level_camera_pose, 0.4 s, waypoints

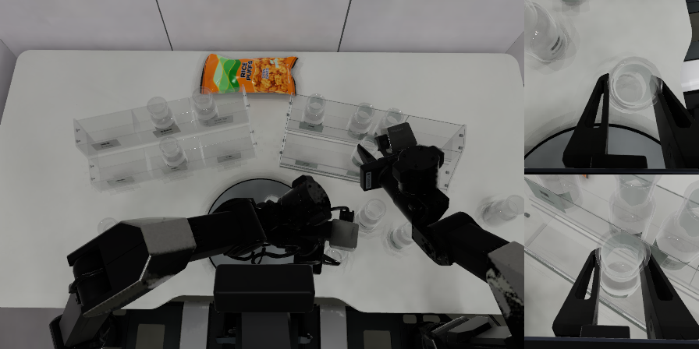R 197 740 335, -29 49 82, 95 1 32, 31. L 128 786 147, 70 70 -14, -18 -2 -98, 34. Camera 865, -1 93 36, 100 1 0
R549685334471549582595501532031 L532696287570570486482498402034

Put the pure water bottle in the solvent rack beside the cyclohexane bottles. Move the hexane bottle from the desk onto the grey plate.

R549693334472551582595501532020 L532697287569571486482498402021
